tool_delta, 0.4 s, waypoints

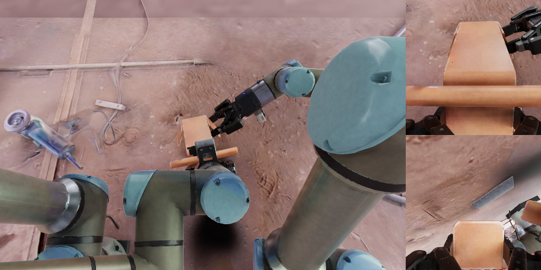R 20 693 331, -81 42 -41, 19 -47 -86, 63. L -2 648 184, -10 90 42, 98 1 21, 81. Camera 766, -1 92 40, 100 1 0

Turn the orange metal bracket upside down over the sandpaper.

R509491505505502493460 L489500518499505501460
